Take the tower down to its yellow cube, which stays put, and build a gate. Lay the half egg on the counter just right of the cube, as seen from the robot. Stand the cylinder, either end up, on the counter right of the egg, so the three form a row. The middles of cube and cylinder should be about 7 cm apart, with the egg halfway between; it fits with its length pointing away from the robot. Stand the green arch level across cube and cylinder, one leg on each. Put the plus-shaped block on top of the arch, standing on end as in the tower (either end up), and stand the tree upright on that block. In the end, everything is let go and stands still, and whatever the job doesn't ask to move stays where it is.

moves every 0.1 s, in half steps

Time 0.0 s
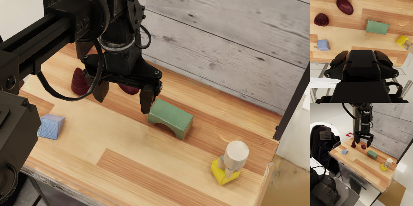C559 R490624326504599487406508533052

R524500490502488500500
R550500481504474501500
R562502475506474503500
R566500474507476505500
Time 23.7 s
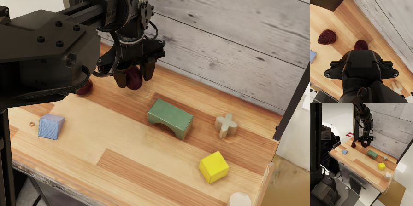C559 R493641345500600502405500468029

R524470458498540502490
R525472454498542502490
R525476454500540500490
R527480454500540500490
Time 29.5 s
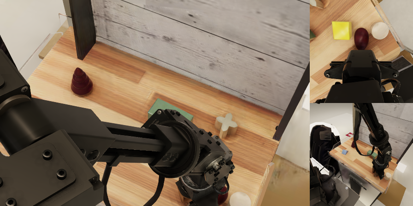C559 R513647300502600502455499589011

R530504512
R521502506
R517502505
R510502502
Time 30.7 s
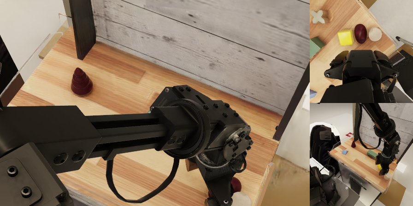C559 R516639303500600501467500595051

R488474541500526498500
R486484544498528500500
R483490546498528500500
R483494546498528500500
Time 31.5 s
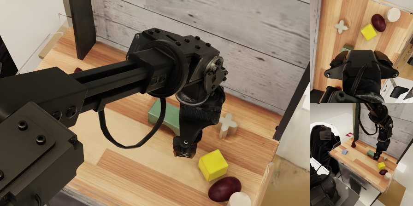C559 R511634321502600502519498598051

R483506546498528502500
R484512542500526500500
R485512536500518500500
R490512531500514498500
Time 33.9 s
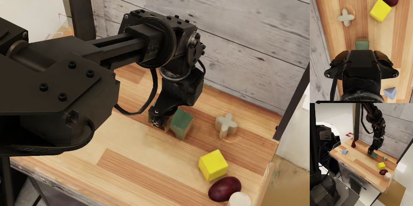C559 R507641333502600502552497586051

R492542490
R494534491497498504500
R495520495
R495508495
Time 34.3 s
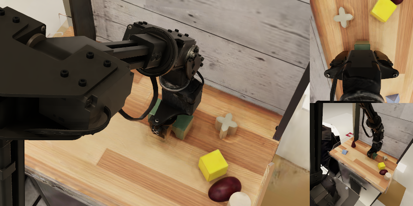C559 R507646333502600501552498586051

R495498495498500502460
R493494495497500504460
R496496497499500504462
R500500502500500502470
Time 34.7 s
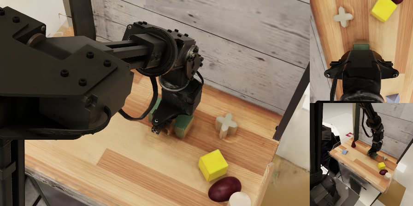C559 R507646333502600501552498586031

R510472492500510500470
R518444479500522498470
R526444460500530500490
R537454444500534500490
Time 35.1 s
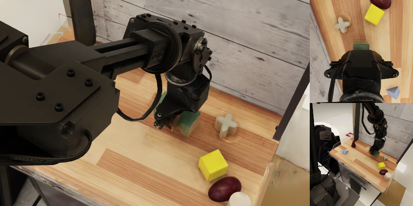C559 R510639329502600501562498578031

R532472449498528502490
R531482445500528502490
R536486438500534502490
R530488449500528502490
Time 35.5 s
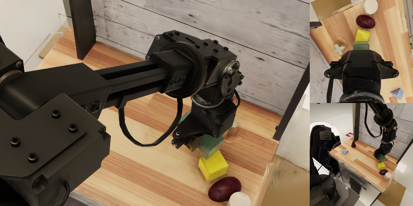C559 R517635319502600501576498565031

R527494456502524502490
R525498456500522502490
R524500458500522500490
R521500465502520500490
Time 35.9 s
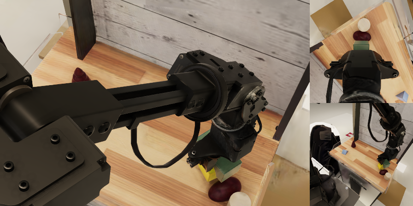C559 R522636312502600500584499554031

R513498476502514502490
R510504481500510502490
R505508487500508500490
R503512486500510502490
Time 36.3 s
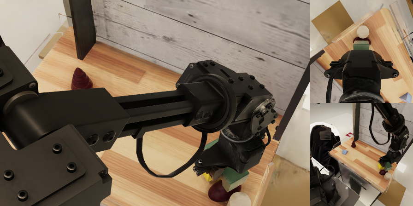C559 R524636309502600500587498550031

R503512484500508502490
R505512485500508502490
R503514484499508504490
R502512488499508504490
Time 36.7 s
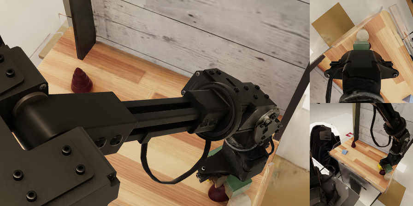C559 R525637308502600500588498547031

R500506492
R497504493
R499502496
R499502494
R499502496
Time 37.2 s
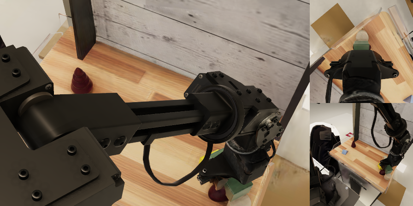C559 R525638307501600499589499545031

R497502495
hold
hold
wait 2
R504498503500498498521
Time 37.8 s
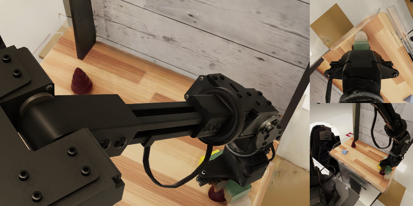C559 R525638306501600499590500544032

R505498505500496498521
R504476503500486498518
R502454500498478498500
R499448504498468500500
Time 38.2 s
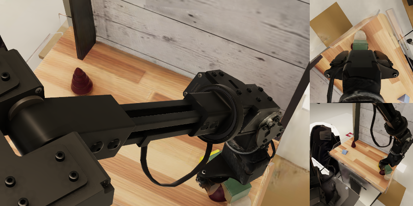C559 R524635306500600499585501552051

R504448513500462498500
R503454519500460498500
R502458521500460498500
R503466529500458498500
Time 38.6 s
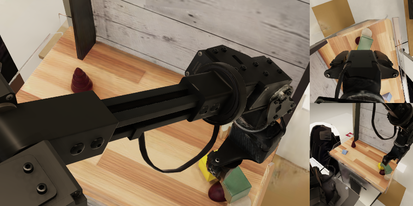C559 R525627309500600500569500572051

R502472533498458500500
R501480539498458500500
R502486543498460500500
R500498543496458501500
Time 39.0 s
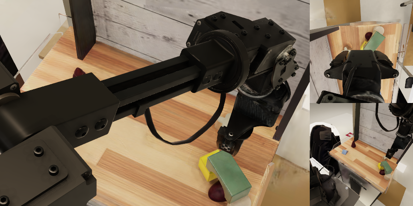C559 R526623316501600501550498586051

R500506543498458500500
R501516541498458500500
R502520541498458498500
R501526539500460500500
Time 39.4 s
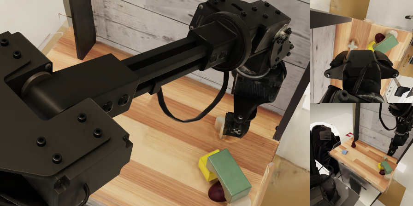C559 R526626324501600501521499598051

R497532536502460500500
R498536530500460500500
R500538524498460500500
R499536518500464500500
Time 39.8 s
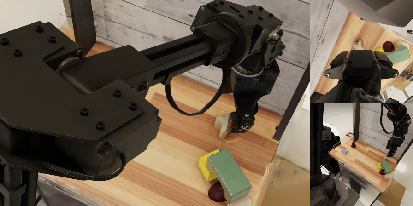C559 R527633328501600501494499600051

R496532509500470500500
R495526505498476502500
R495518505498484502500
R495518507498484500500
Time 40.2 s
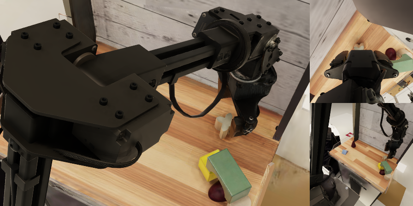C559 R527636329501600501480499598051

R497514507500482500500
R495518505500482500500
R497518504500482500500
R495518503500482500500
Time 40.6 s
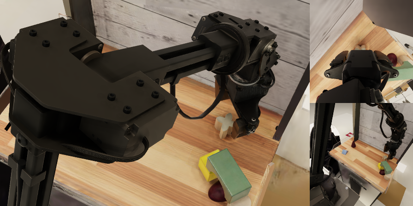C559 R527639329501600502471499596051

R495516503498488500500
R496508501498494502500
R495504503
R495502503
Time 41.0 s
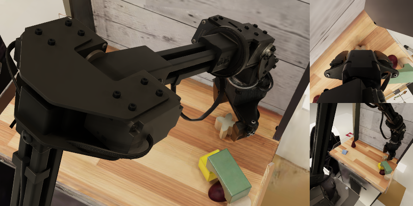C559 R527640329501600501467499595051

R495502503
R495502503
hold
hold
hold
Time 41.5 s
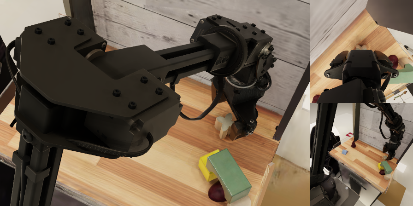C559 R526641330501600501466499594051

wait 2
R500516498
R500534498500502500500
R498538498
R496534497
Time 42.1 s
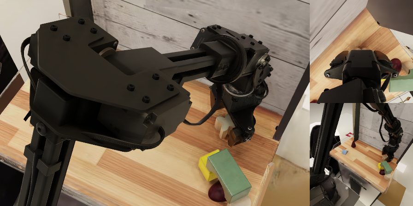C559 R526646330501600501466499594051

R498516498
R498506500
R500496500500502500460
R498492500500502500460
